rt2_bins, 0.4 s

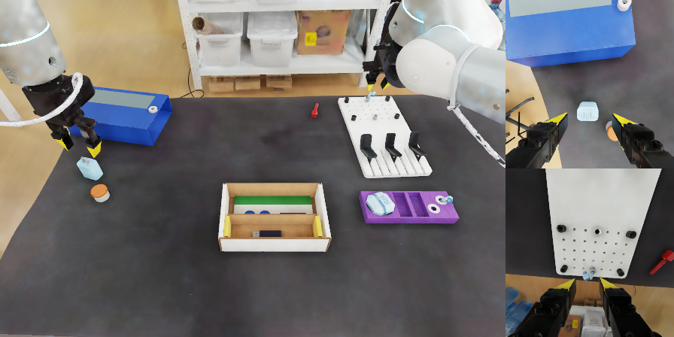R 945 -309 73, 34 4 -94, -12 99 0, 35. L 694 418 88, 0 -1 -100, -33 -94 1, 66. Camera 173 35 595, 67 0 -75, -1 -100 -1

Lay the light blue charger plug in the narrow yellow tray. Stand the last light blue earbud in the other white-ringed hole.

0 128 128 128 128 128 128 145 128 130 126 128 128 128 60
